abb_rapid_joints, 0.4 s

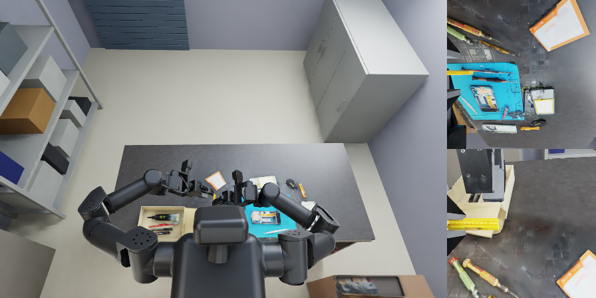R joints -31 -44 53 -114 -139 36 -49, 307 17 145, -1 71 -71, 0 -71 -71, 12. L joints -57 59 -76 -111 148 37 33, 348 55 170, 1 -71 -70, 0 -70 71, 35. Camera -127 -1 1329, 54 -1 -84, 0 -100 2
T_ROB_R: MoveAbsJ [-31.2,-43.5,53.3,-113.7,-139.4,35.6,-48.6], vmax, fine, tool0;
T_ROB_R: g_MoveTo 11.8;
T_ROB_L: MoveAbsJ [-57.1,58.9,-75.5,-110.5,147.6,37.4,32.7], vmax, fine, tool0;
T_ROB_L: g_MoveTo 35.1;

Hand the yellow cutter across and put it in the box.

T_ROB_R: g_MoveTo 0.0;
T_ROB_L: MoveAbsJ [-54.9,54.0,-77.3,-108.6,144.2,34.1,32.2], vmax, fine, tool0;
T_ROB_L: g_MoveTo 0.0;
